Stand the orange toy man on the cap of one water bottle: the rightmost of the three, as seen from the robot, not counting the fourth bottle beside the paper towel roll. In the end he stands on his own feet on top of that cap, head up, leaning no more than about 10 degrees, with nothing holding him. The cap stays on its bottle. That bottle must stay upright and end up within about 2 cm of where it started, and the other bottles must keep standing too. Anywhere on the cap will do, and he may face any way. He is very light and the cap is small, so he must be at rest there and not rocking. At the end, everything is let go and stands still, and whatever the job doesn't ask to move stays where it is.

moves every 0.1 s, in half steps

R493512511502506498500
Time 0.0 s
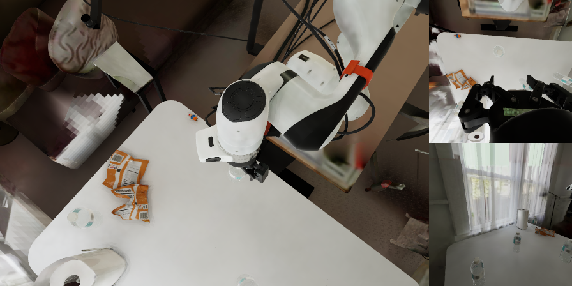C574 R513700288502599488581491442088e598630377

R486524523504514498500
R474542544508524497500
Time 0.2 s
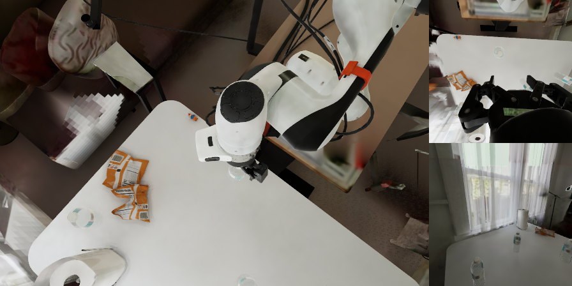C574 R512701289503599489579491440088e598630377

R465556559510532495500
R460556561510532497500
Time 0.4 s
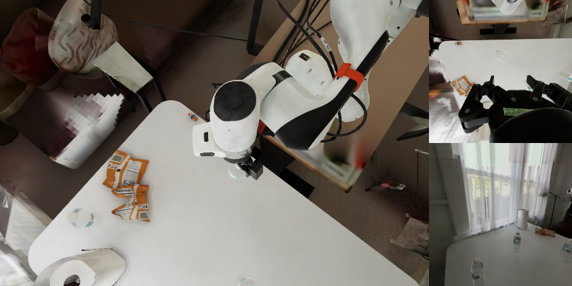C574 R511705293505599491574490434088e598629376

R456560562510534497491
R454560564510536497491
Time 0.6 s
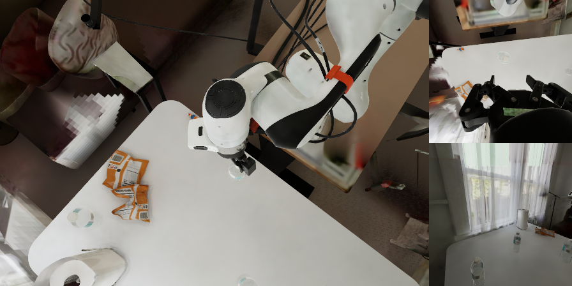C574 R508710297506600493569491428082e598629374

R454560562510534497493
R454562566510534497493
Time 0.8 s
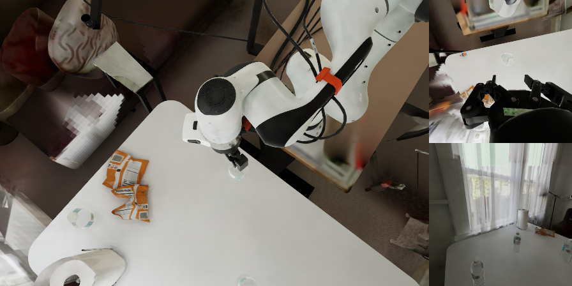C574 R506714301507600494562491422078e598628372

R454564568510534497493
R452564570510536497495
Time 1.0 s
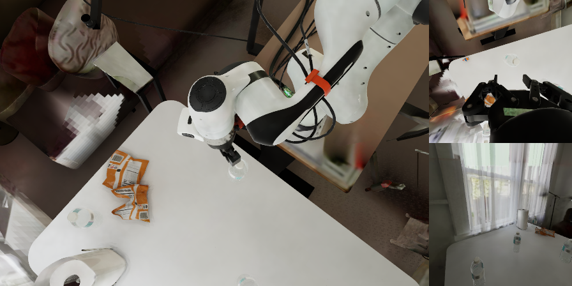C574 R503719306509600496555492417071e596627370

R452566570510536495493
R451566572510534495493
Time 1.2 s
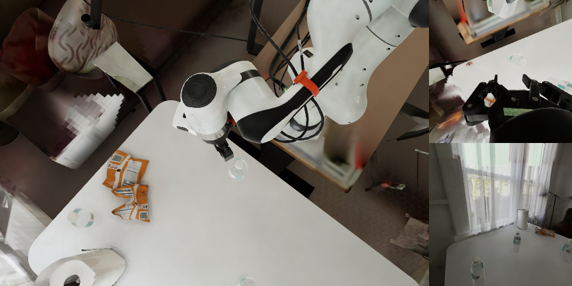C574 R500723311510599497548492413067e595626368

R451566572510534495495
R451568572511534493493
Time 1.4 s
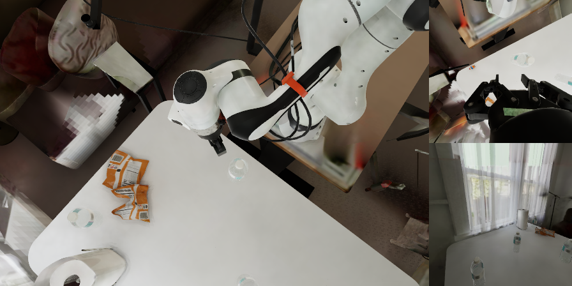C574 R498728316512599498540493409064e592625366

R453568572511534493493
R453568572509534493493
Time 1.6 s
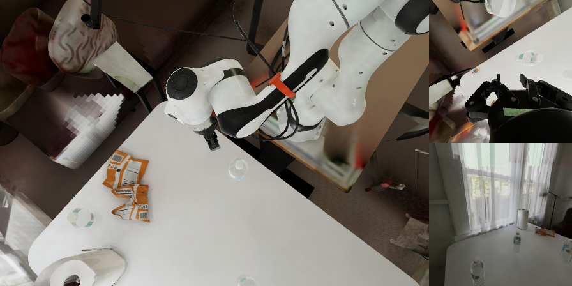C574 R495733321515599498533493406057e588624363

R451568572509534493492
R449566574509534493493
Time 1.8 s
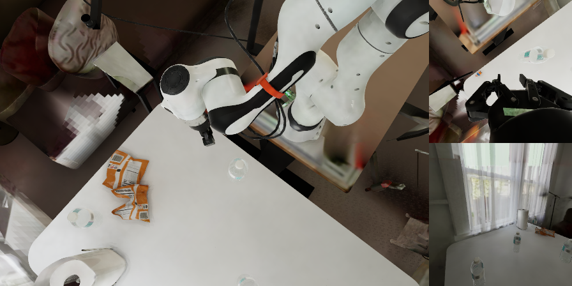C574 R493738326517599498525494403052e584623361

R449564572509534491495
R448562570509536491500
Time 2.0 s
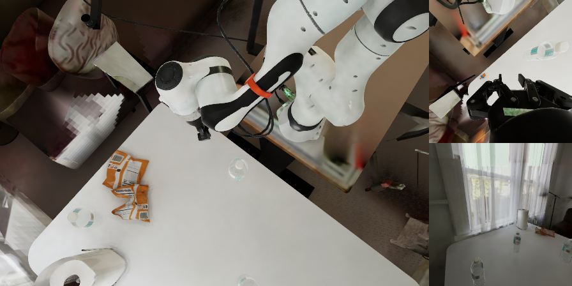C574 R490743331519598498517495402050e580622359

R446562567507538489500
R448560562507536489500
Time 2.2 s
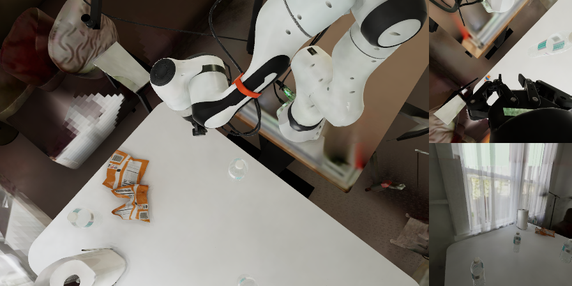C574 R488748336522598499508497400050e574622356

R448562560505538488500
R446566559503540488500
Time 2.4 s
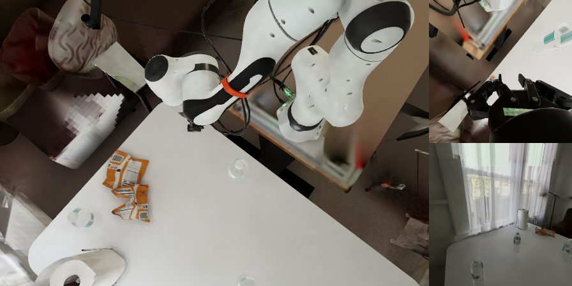C574 R486752341525597498500498400050e568622353

R451558552503536488500
R451562556501540488500
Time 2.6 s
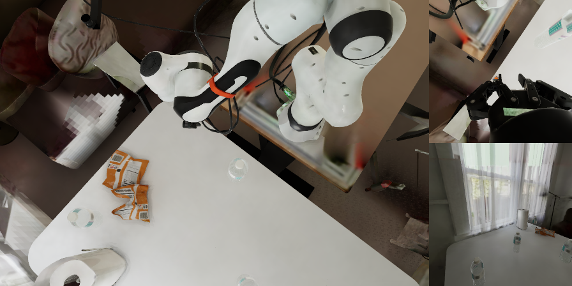C574 R483757345528596496491498400050e562623351

R449564556501542486500
R456552546501534490500
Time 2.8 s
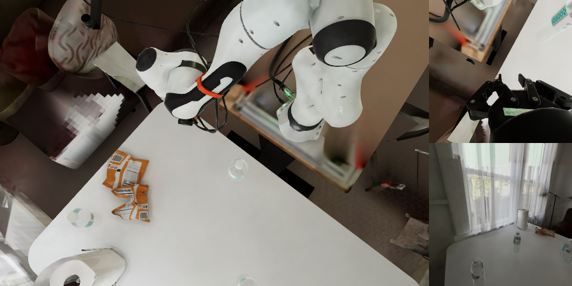C574 R481761348530595493481499402050e555625349

R456554546501536488500
R458550540499536488500
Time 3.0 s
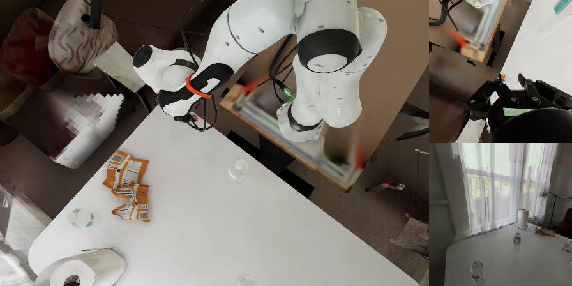C574 R479765352532594491473500404050e549627347

R463544535499532490500
R469540531499532488500
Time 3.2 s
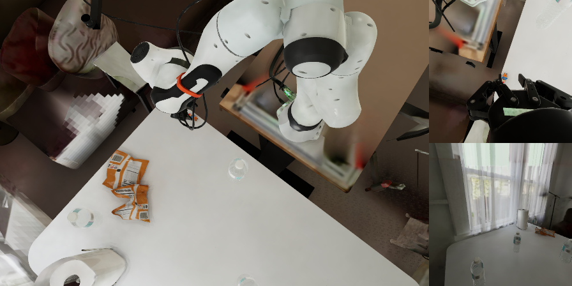C574 R477768354533594488465500406050e544629345

R474534526497530488500
R478526520497530488500
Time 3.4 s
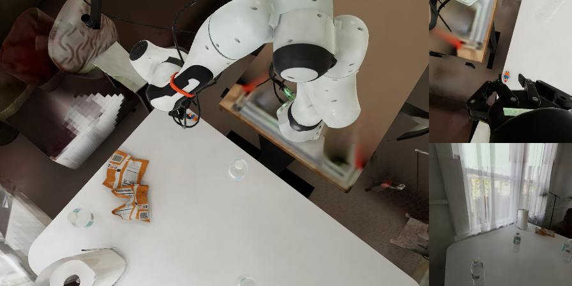C574 R476772356534593486459501409050e540631344

R482520516497526490500
R485514511497526490500
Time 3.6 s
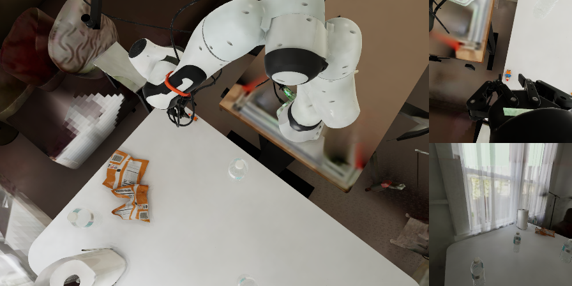C574 R476774358535592483454502411050e537633344

R488512505495524490500
R490510503495524490500
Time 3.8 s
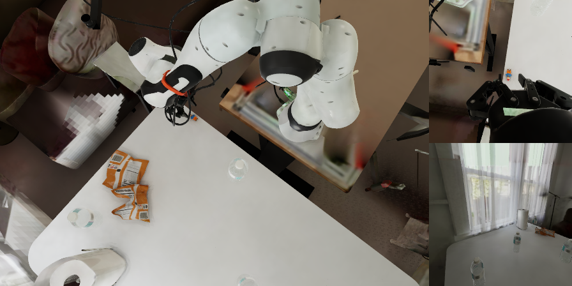C574 R475775358536591481450502414050e535634344

R490510503495524490500
R492510503495524490500
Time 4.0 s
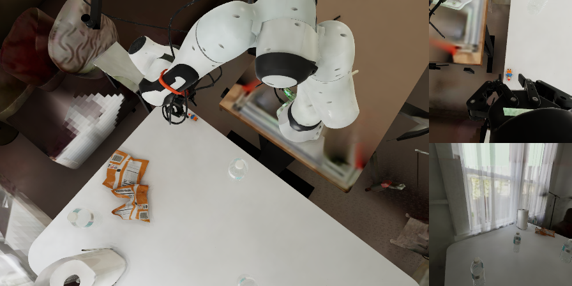C574 R475776359537591479445502416050e533635344

R492506501497518492500
R492500501497512494500
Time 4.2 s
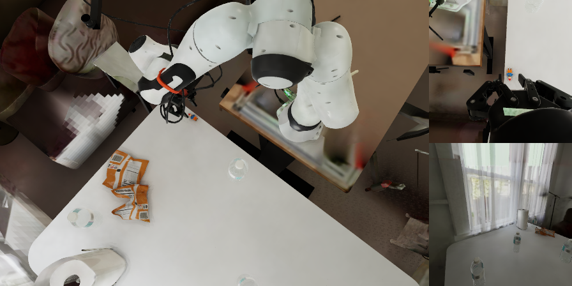C574 R475778359537590477443503418050e532636344

R490496497496508496500
R490492495496506498500
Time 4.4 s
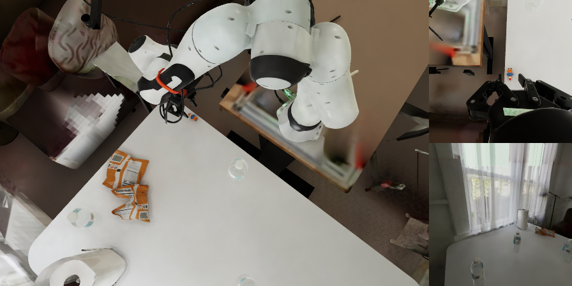C574 R475778359537590477442503418050e531636344

R492490495496506498500
R492490495496506498500
R492490495496506498500
R492490495496506498500
R494490495496506498500
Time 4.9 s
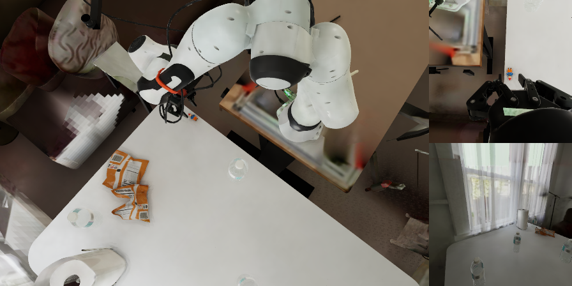C574 R475778359537590477442503419050e531636344

R494490495496506498500
R494492497496504498500
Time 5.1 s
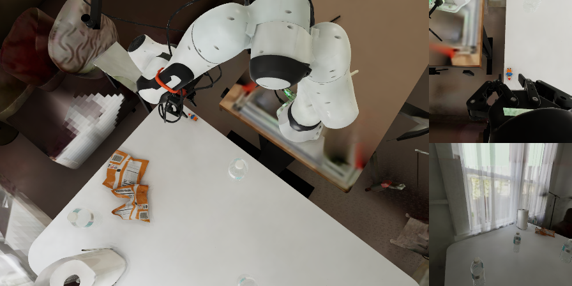C574 R475777359537590476442503419050e531636344

R496494498
R496494498
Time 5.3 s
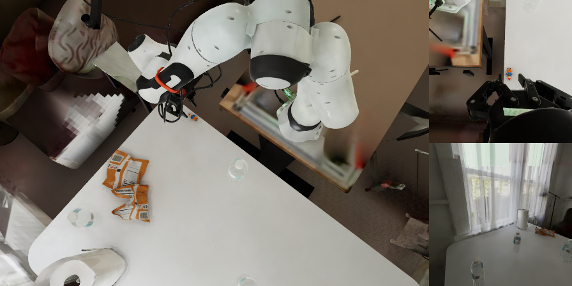C574 R475777359537590476441503419050e531636344

R496496498
R496496498
R496496500
R496496500
R496496500
R496496498
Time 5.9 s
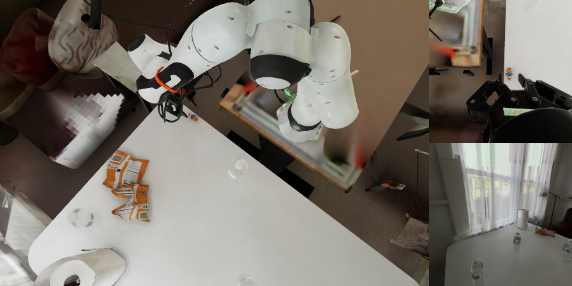C574 R475777359537590476441503419050e531636344

R496496498
R496496498
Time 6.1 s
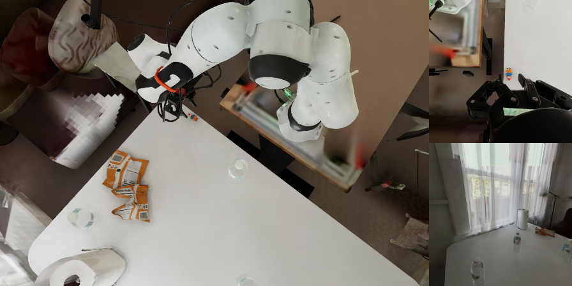C574 R475777359538589475441502419050e531636344

R496498500
hold
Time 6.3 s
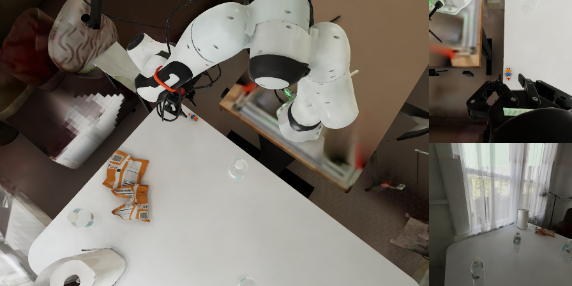C574 R474777359538589475441502420050e531637344

hold
hold
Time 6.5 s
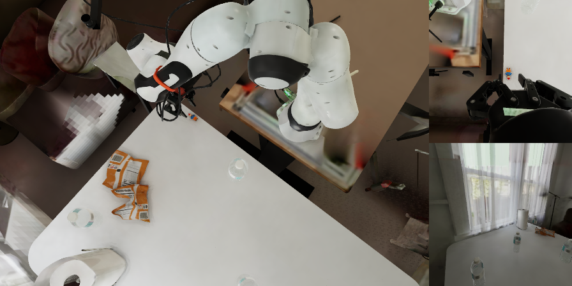C574 R474777359538589475440502420050e531637344

hold
R507512495
R511524489
R511524491
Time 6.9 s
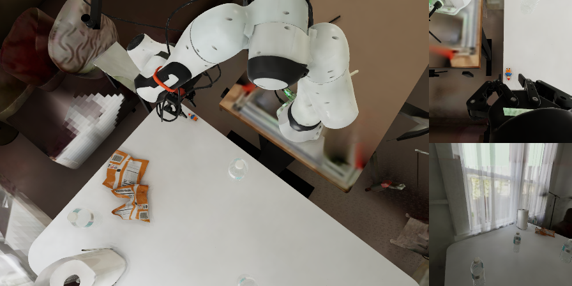C574 R475778358538589474440503420050e530637344

R513530489
R513532489
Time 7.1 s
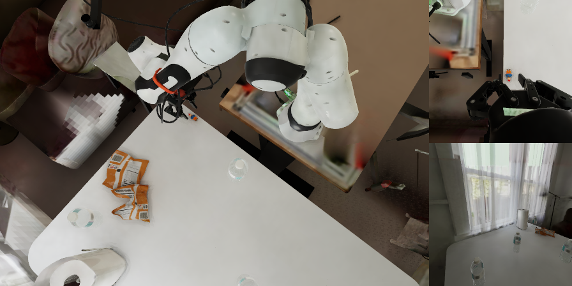C574 R475779358539588474440503420050e529638343

R513532489
R511530491
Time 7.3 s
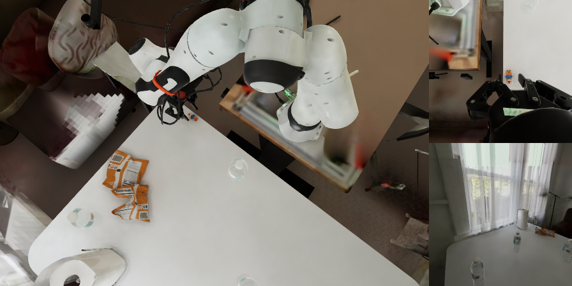C574 R476781357540588474439504421050e528639343

R511530493501498506500
R511526493501498506500
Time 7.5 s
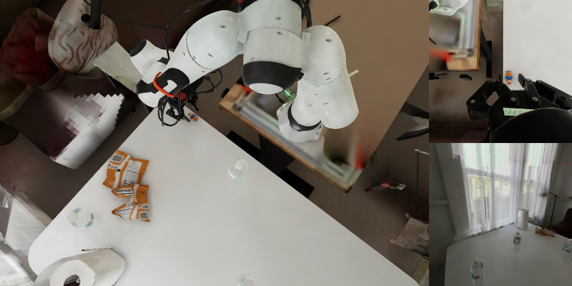C574 R477782356540588473439504421050e528639342

R510524495501498506500
R509522495501496508500
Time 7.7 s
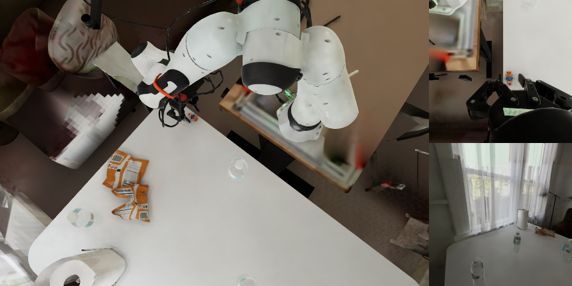C574 R477784356540588473439504421050e527639342

R506520497501496508500
R506518497501496508500
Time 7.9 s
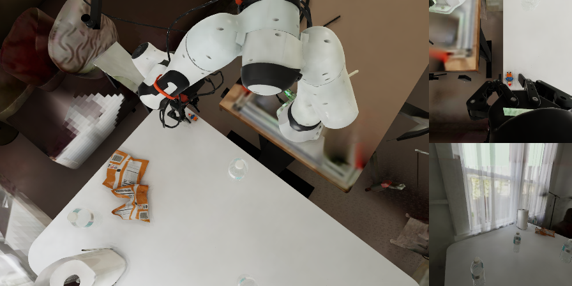C574 R478784356540588473439504421050e527640342

R506514499501496506500
R504512498501496506500
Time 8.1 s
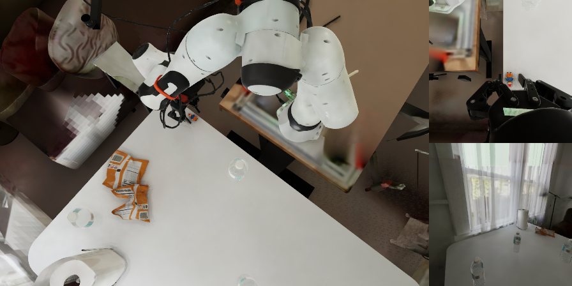C574 R478785356540588474439504421050e527640342

R504510498501496506500
R502510498501496506500
R502510498501498508500
R502510500501498508500
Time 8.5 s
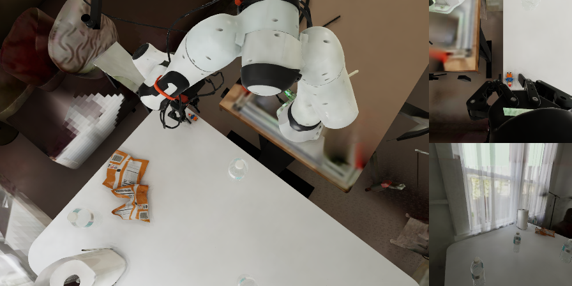C574 R478785356540588473439504421050e527640342

R504510500501496506500
R504508500501496506500
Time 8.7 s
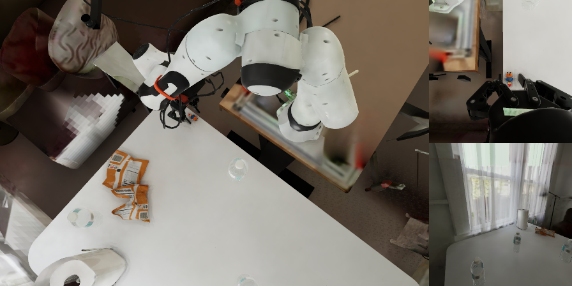C574 R478785356540588473439504421050e527640342

R504508500501496506500
R504508500501496506500
R504508500501496506500
R504508500501496506500
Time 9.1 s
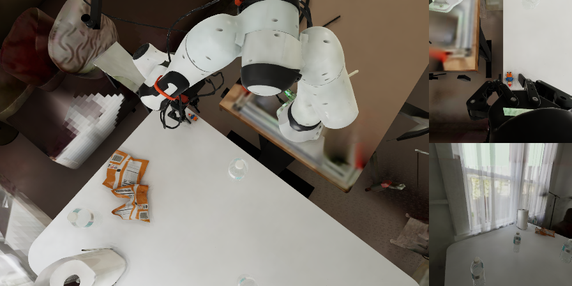C574 R478785356539588474439504421050e527640342

R504506498501496506500
R504502498
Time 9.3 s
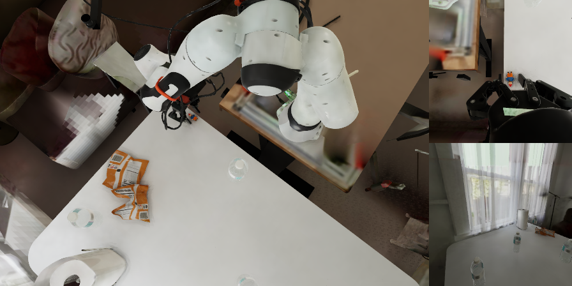C574 R478786356539589475440503420050e527640342

R502498496
R502498496
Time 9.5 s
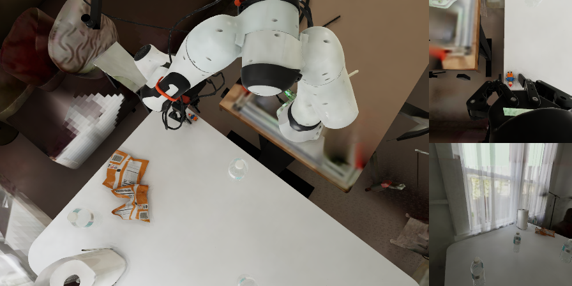C574 R478786356538589475440503420050e527640342

R502498496
R502496496
